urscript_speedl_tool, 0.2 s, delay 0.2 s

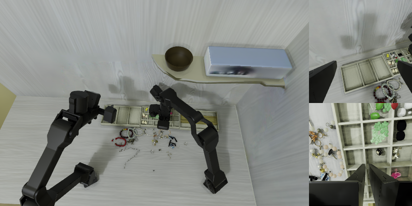R 76 931 419, 2 100 -2, 15 1 99, 5. L -215 691 381, 26 62 74, 94 1 -34, 86. Camera 986, 2 87 49, 100 -2 0

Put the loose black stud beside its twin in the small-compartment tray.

speedl(in_tool([0.003, -0.104, 0.011, 0.01, 0.00, 0.55]), a=5) # right
rq_move(223) # right
speedl(in_tool([0.000, 0.000, 0.000, 0.00, 0.00, 0.00]), a=5) # left
rq_move(0) # left
